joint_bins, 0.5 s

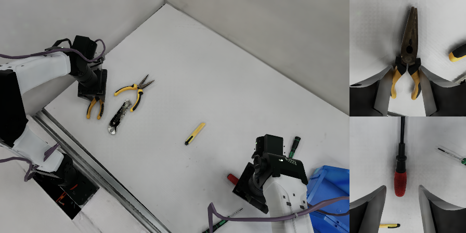R joints 26 115 87 -67 9 111, 331 -140 45, -1 -18 -98, -100 -8 2, 51. L joints 27 98 58 -40 -3 -11, 259 441 16, 13 12 -98, 63 -78 -1, 42. Camera 155 -24 759, 28 24 -93, 63 -77 -1

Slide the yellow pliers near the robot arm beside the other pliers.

128 128 128 128 128 128 144 128 120 141 107 129 128 0
